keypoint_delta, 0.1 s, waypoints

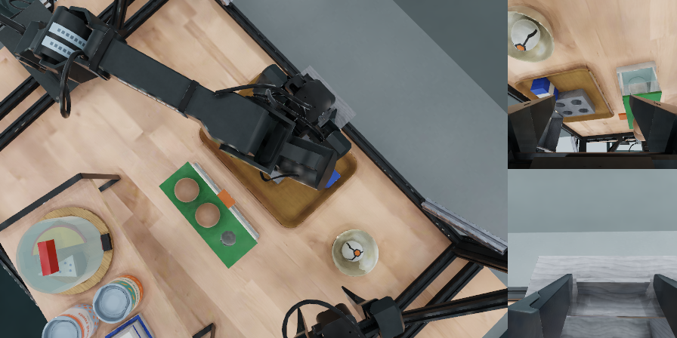R 117 574 161, 60 58 55, 68 0 -74, 57. L 118 569 -192, -21 87 45, -90 0 -43, 80. Camera 732, 0 100 7, 100 0 0

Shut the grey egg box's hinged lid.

R500499500508501491492501509 L500500499498501499505499504
